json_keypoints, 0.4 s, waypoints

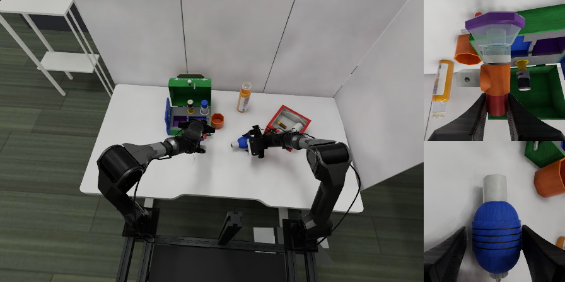R 373 -98 33, 27 60 -75, 81 28 51, 63. L 385 119 158, 78 -5 -62, 7 100 1, 22. Camera -136 40 961, 48 2 -88, 8 -100 2
{"right": {"points": [340.5, -169.3, 123.4, 339.0, -109.1, 11.5, 407.0, -86.1, 54.1]}, "left": {"points": [291.3, 124.8, 232.2, 386.7, 140.1, 158.0, 383.8, 98.5, 157.5]}}

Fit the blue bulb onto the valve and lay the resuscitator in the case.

{"right": {"points": [343.7, -169.5, 125.0, 344.0, -111.6, 11.8, 411.1, -87.1, 55.6]}, "left": {"points": [291.0, 124.6, 232.1, 385.7, 129.0, 157.7, 384.3, 109.0, 157.5]}}
